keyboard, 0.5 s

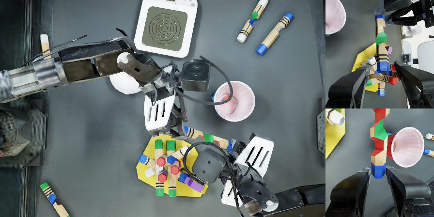R 117 692 -40, -16 89 43, 38 -34 86, 22. L 8 653 5, 51 67 -54, -6 -60 -80, 37. Camera 863, -5 100 7, 100 6 0

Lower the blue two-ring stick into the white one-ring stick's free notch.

R> x22 L> f1
